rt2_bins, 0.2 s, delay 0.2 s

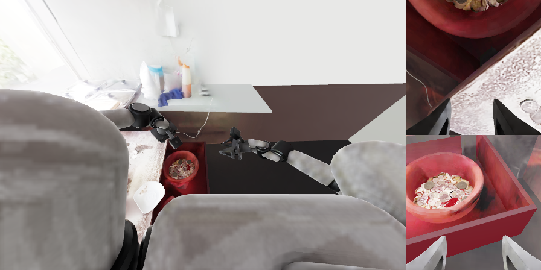R 437 -41 36, 23 87 -44, 97 -26 0, 45. L 474 244 58, 19 13 -97, -70 71 -4, 35. Base. Camera 64 58 513, 70 0 -71, 0 -100 0

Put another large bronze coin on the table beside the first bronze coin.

0 128 128 128 128 128 128 124 128 114 114 132 125 106 156 128 128 128
